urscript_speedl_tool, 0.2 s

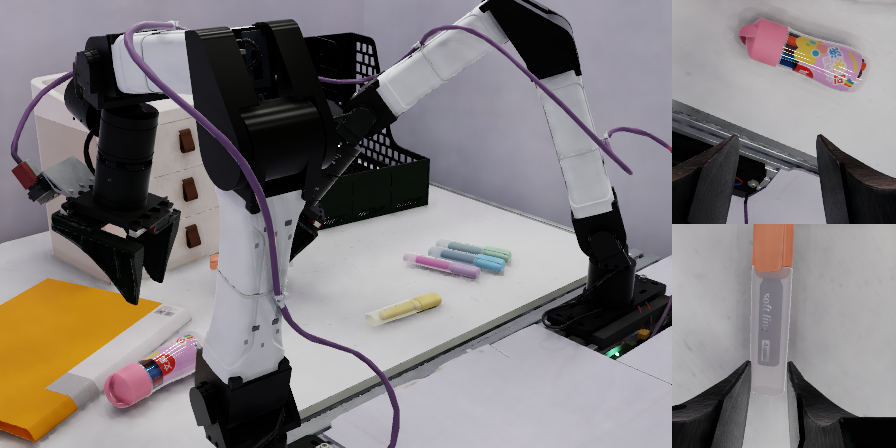R -80 522 1198, -63 78 -4, -7 0 100, 23. L -217 428 900, -21 97 8, 32 0 95, 53. Camera 580, 0 37 93, 100 0 0

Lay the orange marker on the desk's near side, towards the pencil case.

speedl(in_tool([-0.037, -0.107, -0.027, -0.02, 0.00, 0.03]), a=5) # right
rq_move(255) # right
speedl(in_tool([0.000, 0.000, 0.000, 0.00, 0.00, 0.00]), a=5) # left
rq_move(93) # left
